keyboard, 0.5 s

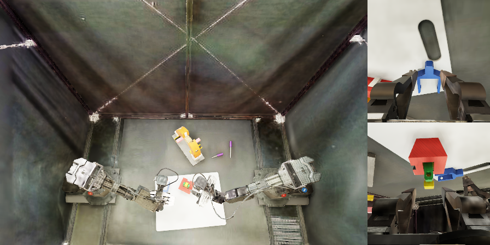R 49 1131 190, -67 66 33, -46 -3 -89, 38. L -115 1194 155, 6 94 33, -99 0 17, 35. Camera 1247, 0 90 44, 100 0 0

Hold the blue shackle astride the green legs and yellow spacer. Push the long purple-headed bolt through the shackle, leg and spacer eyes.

R> d38 f3 w39 k13 e8 l8
